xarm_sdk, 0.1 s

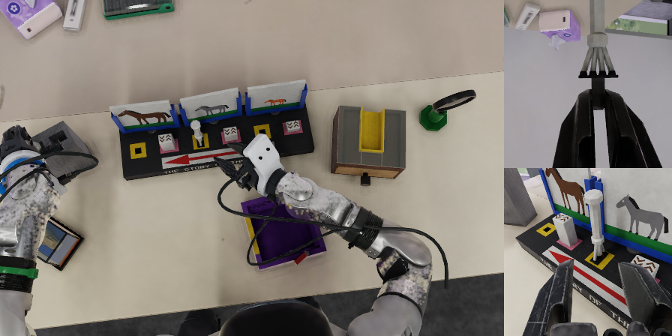R 352 34 92, 63 71 -30, 71 -69 -15, 34. L 382 356 215, 79 37 -49, -42 91 0, 9. Camera 70 17 958, 28 -3 -96, -11 -99 0
right.set_servo_cartesian([352.0, 34.2, 92.5, -152.4, -70.5, 19.4])
right.set_gripper_position(359)
left.set_servo_cartesian([382.0, 356.1, 215.4, 179.6, 60.6, -155.3])
left.set_gripper_position(91)

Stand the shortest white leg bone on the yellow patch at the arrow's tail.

right.set_servo_cartesian([333.6, 23.4, 106.9, -129.1, -73.0, -4.5])
right.set_gripper_position(375)
left.set_servo_cartesian([381.1, 356.0, 246.5, 180.9, 60.0, -153.8])
left.set_gripper_position(0)
